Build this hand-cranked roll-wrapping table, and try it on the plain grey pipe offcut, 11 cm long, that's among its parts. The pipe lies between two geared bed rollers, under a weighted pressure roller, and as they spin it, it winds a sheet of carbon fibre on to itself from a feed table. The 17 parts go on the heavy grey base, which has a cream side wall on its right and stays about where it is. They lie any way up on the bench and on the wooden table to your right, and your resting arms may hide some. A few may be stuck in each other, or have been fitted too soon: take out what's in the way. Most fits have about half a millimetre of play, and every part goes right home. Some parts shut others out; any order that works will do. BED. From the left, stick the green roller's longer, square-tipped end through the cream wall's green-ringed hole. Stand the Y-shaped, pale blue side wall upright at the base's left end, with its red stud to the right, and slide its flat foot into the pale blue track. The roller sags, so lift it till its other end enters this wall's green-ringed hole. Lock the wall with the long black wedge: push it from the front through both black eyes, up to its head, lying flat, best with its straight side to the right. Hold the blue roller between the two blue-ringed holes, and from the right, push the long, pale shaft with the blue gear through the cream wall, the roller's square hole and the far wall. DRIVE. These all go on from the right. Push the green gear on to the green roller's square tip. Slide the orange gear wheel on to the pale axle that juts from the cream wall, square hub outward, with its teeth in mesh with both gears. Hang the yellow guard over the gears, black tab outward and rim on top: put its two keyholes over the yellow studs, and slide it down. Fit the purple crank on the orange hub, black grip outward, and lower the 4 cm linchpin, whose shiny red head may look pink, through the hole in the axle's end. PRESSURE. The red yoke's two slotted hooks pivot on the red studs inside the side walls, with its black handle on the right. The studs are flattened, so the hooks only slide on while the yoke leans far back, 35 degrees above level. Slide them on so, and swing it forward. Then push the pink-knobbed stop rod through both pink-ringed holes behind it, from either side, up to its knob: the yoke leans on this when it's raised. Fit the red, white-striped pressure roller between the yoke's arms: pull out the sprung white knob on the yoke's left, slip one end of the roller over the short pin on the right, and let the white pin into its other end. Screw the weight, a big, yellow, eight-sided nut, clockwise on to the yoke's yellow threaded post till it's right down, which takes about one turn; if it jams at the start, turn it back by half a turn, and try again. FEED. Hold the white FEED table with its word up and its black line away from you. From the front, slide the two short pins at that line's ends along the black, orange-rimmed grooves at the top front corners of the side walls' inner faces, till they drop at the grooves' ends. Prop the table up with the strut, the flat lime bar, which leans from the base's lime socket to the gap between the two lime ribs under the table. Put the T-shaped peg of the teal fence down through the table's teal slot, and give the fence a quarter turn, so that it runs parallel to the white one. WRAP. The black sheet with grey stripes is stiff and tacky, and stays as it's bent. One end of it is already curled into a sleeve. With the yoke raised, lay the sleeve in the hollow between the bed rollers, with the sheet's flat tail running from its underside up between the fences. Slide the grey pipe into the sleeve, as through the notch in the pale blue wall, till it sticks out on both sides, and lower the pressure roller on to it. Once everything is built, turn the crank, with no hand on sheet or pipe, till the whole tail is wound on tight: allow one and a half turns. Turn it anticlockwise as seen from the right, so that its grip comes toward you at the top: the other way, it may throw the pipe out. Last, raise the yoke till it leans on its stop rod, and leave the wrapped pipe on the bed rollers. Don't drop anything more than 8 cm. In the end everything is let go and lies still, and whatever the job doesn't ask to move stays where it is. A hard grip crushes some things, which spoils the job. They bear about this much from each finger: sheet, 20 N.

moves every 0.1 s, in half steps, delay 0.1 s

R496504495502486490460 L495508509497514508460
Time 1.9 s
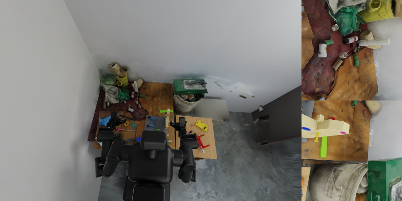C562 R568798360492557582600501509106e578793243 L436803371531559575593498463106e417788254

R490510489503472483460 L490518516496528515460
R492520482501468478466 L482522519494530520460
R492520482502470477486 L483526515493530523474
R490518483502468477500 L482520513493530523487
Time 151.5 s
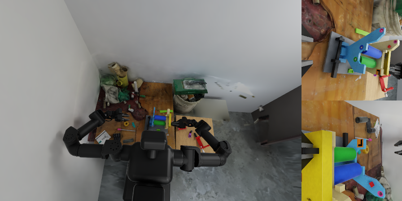C562 R559818353414550510511500599010e631752276 L453803363577563509511500401029e376730289

R502504499
R500504496
R497504495
R497504497
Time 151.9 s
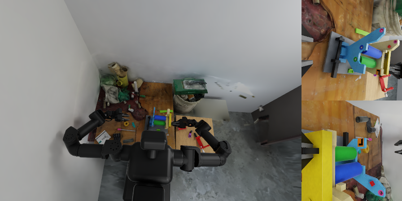C562 R559818353414550510511500599010e631753276 L453803363577563509511500401029e376730289

R497504497
R498506501
R498506501
R500504500
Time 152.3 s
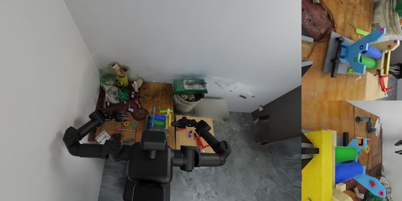C562 R559819353414550510511500599010e631753276 L453803363577563509511500401029e376730289

R503504501
R504504498
R501504497
R501508497
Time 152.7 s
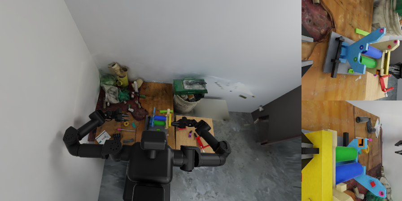C562 R559819353414550510511500599010e631753276 L453803363577563509511500401029e376730289

R501512497
R499516498
R499520498
R502518499
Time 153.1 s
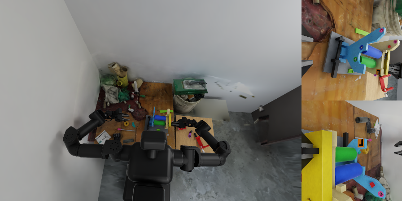C562 R559819353413549509510499599010e631754276 L453803363577563509511500401029e376730289

R502518499
R502518499
R502518499
R502518499
R502516499
R502516499
R502518499
R502518499
R502516499
R502516499
R502518499
R502518499
R501510497
R501502497
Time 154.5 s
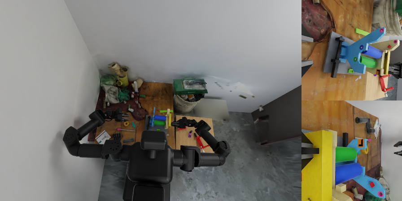C562 R559819353413549509510499599010e631754276 L453803363577563509511500401029e376730289

R502496499
R502490499
R500490500
R500496500
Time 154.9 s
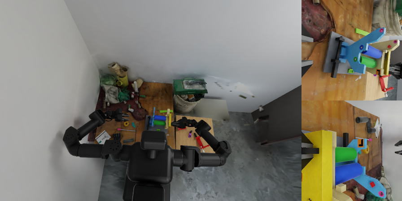C562 R559818353414550510511500599010e631753276 L453803363577563509511500401029e376730289

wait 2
R501502502
R500504504
R501504502
R503504497
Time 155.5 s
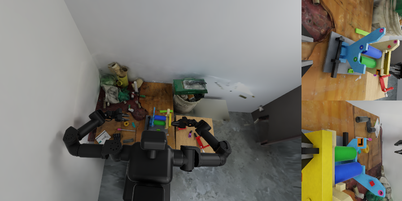C562 R559818354414550510511500599010e631752276 L453803363577563509511500401029e376730289

R502504495
R499504494
R496504495
R495506498
